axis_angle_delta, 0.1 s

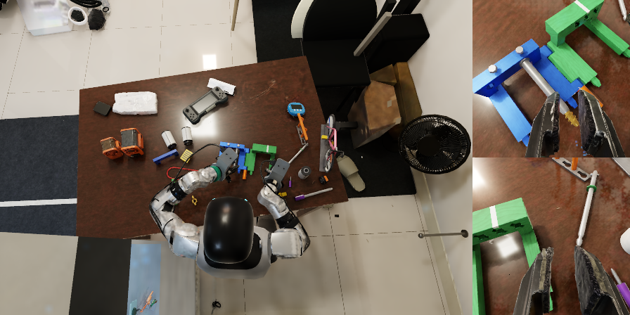R 293 -171 53, 78 -37 -51, -48 -87 -11, 19. L 294 9 82, 46 -62 -63, -80 -60 0, 20. Camera 1 -12 1078, 31 2 -95, 1 -100 -1

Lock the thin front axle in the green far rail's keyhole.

right position: 0.6 -1.1 -0.8; rotation: 0.19 0.19 -0.96 5.1; gripper: 2.0
left position: 0.0 0.0 0.0; gripper: 2.0
